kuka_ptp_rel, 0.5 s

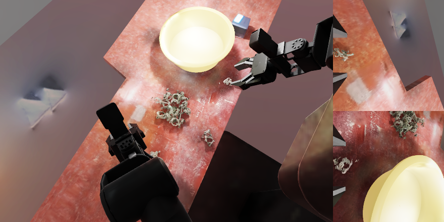R joints 55 -20 -2 -134 -8 35 6, 188 -240 50, 58 19 -79, 32 -95 0, 61. L joints 10 19 -18 -119 14 61 2, 376 123 51, 57 -25 -78, -41 -91 0, 53. Camera 161 208 711, 21 -31 -93, -83 -56 0

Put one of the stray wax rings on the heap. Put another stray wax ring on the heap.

R: PTP_REL {A1 -0.92, A2 -1.35, A3 0.99, A4 1.96, A5 -1.40, A6 -1.25, A7 -1.49}
L: PTP_REL {A1 -0.46, A2 0.88, A3 -0.84, A4 1.71, A5 1.47, A6 -1.82, A7 1.16}
L: GRIP(52.8)
